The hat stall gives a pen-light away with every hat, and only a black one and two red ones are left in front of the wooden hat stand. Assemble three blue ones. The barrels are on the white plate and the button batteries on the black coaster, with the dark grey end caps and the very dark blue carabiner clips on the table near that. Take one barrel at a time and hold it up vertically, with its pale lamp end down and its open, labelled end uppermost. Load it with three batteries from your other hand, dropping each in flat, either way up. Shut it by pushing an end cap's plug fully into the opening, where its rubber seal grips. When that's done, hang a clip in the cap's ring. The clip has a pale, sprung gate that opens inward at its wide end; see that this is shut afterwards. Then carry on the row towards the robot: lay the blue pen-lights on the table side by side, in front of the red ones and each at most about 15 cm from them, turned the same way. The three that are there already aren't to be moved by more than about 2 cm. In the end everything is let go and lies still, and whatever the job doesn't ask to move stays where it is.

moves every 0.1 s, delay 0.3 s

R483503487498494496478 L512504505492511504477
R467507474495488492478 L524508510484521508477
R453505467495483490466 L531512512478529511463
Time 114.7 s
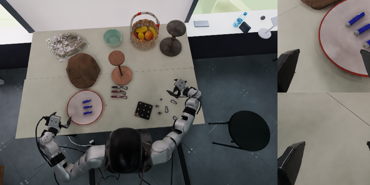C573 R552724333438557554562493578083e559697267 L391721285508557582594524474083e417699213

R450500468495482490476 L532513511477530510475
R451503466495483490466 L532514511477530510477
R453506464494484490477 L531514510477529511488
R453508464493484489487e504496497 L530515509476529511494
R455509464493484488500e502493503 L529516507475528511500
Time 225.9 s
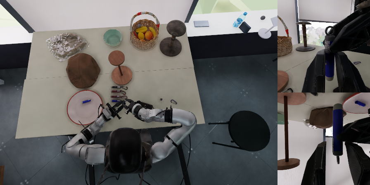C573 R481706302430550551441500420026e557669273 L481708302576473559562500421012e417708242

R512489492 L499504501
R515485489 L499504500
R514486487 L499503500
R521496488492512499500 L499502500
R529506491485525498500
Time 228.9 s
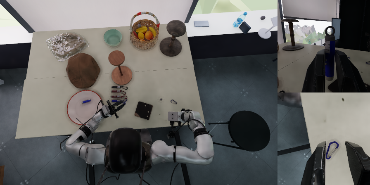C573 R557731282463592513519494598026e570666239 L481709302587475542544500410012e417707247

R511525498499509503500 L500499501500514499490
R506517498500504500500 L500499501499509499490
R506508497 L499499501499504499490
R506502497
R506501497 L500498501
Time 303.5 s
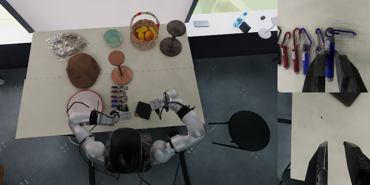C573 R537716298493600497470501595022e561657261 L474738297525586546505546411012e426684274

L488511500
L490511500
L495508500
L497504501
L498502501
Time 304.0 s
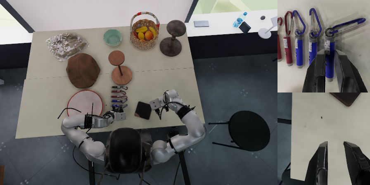C573 R537716298493600497470501595022e561657261 L467742296526585546505546411012e420683268

L498502501
L498502501
L498501501
hold
hold
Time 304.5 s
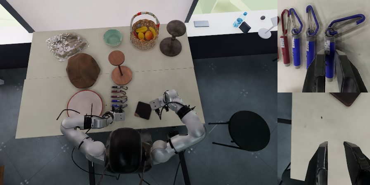C573 R537716298493600497470501595022e561657261 L466744296526585546504546411012e419683267

hold
L500499502500500500514
L500497504500500500512
L500497504500500500509
L501497503
L499484498
L497469494
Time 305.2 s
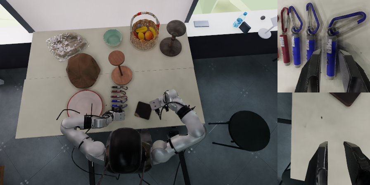C573 R537716298493600497470501595022e561657261 L466744297525585545504546411022e419682267

L494465493494500499500
L494470494487501498500
L492476499481501497500
L492478503479501496500
L490479507479500497500
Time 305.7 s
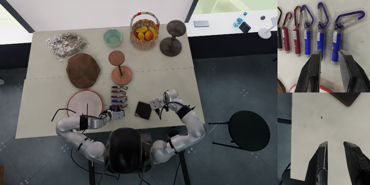C573 R537716298493600497470501595022e561657261 L463734296525587543504544410022e417676264

L490478508479500497500
L489478508478500497500
L488478508478500497500
L493485506486500498500
L497492505494500498500
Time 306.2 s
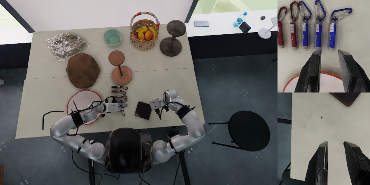C573 R537716298493600497470501595022e561657261 L459725297529595514505513401022e416668261

L500496502
L502497502
L502498502
L502498502
L502498502
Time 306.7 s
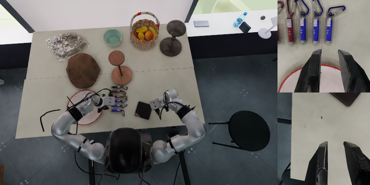C573 R537716298493600497470501595022e561657261 L456721299531595499505497400022e417667263

L502498501
L502498501
L501498501
hold
hold
hold
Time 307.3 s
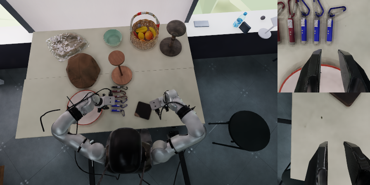C573 R537716298493600497470501595022e561657261 L456721299532595499505497400022e417667263

hold
hold
hold
hold
hold
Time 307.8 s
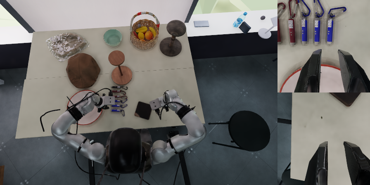C573 R537716298493600497470501595022e561657261 L457721299532595499504498400022e418667263

hold
hold
hold
hold
hold
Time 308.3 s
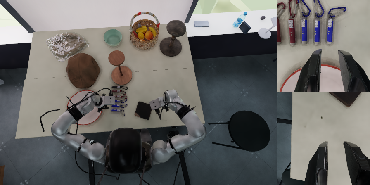C573 R537716298493600497470501595022e561657261 L457721299532595499504498400022e418667263

hold
hold
hold
hold
hold
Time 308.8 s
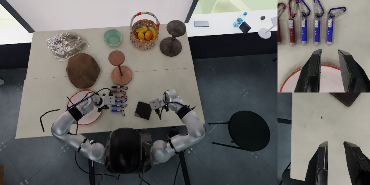C573 R537716298493600497470501595022e561657261 L457721299532595499504498400022e418667263

done
